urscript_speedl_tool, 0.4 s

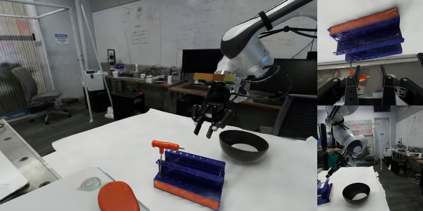R 131 258 477, -47 67 -58, 73 -7 -68, 40. Camera 407, -1 32 95, 100 3 0

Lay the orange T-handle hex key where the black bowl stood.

speedl(in_tool([-0.044, -0.105, 0.065, -0.27, -0.48, -0.29]), a=5)
rq_move(142)
